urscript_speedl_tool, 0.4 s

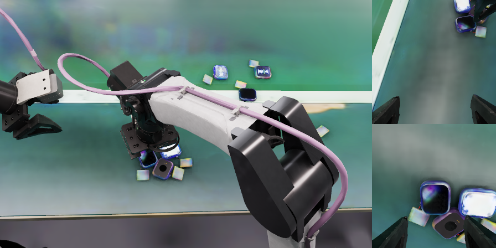R -48 645 309, -10 99 8, 90 6 43, 52. L -242 565 340, 59 79 18, 28 1 -96, 67. Camera 715, 5 86 50, 100 -6 0

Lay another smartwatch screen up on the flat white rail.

speedl(in_tool([-0.001, -0.002, 0.023, -0.07, 0.03, -0.02]), a=5) # right
rq_move(106) # right
speedl(in_tool([0.000, 0.000, 0.000, 0.00, 0.00, 0.00]), a=5) # left
rq_move(62) # left
